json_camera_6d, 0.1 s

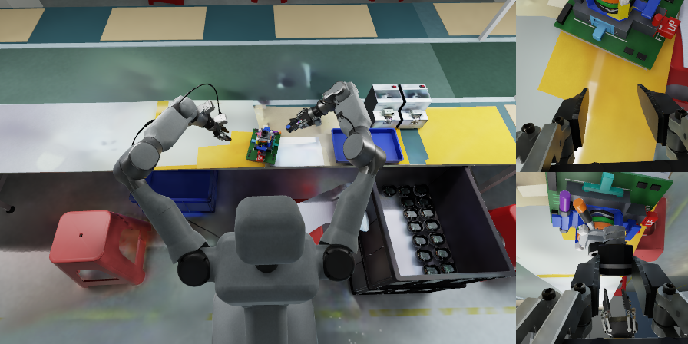R 151 -212 1333, -72 37 59, 4 87 -50, 28. L -141 -173 1343, 48 26 84, 32 84 -44, 41. Camera 1257, 0 -47 -88
{"right": {"position": [0.151, -0.212, 1.333], "rotation": [0.696, 0.336, 0.635, 0.037, 0.866, -0.499], "gripper": 0.028}, "left": {"position": [-0.141, -0.173, 1.343], "rotation": [0.815, -0.482, -0.321, 0.322, 0.837, -0.442], "gripper": 0.041}}

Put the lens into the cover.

{"right": {"position": [0.116, -0.214, 1.336], "rotation": [0.624, 0.363, 0.692, 0.049, 0.866, -0.498], "gripper": 0.014}, "left": {"position": [-0.141, -0.173, 1.343], "rotation": [0.815, -0.482, -0.321, 0.322, 0.838, -0.441], "gripper": 0.041}}
